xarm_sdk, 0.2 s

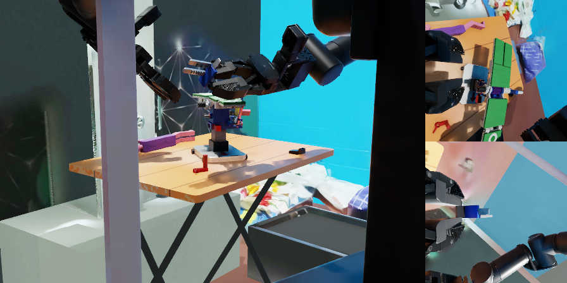R 224 159 212, 4 100 -6, 76 1 65, 22. L 446 113 154, -13 -70 -71, -98 17 0, 29. Camera -696 858 311, 78 -60 -20, -61 -79 0
right.set_servo_cartesian([224.1, 159.5, 212.4, 95.1, -49.6, 174.0])
right.set_gripper_position(224)
left.set_servo_cartesian([446.2, 113.3, 154.2, 179.6, -45.0, -99.8])
left.set_gripper_position(299)

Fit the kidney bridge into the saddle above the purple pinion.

right.set_servo_cartesian([239.1, 149.9, 226.9, 94.8, -42.1, 179.2])
right.set_gripper_position(0)
left.set_servo_cartesian([446.1, 113.3, 154.2, 179.6, -45.0, -99.8])
left.set_gripper_position(310)
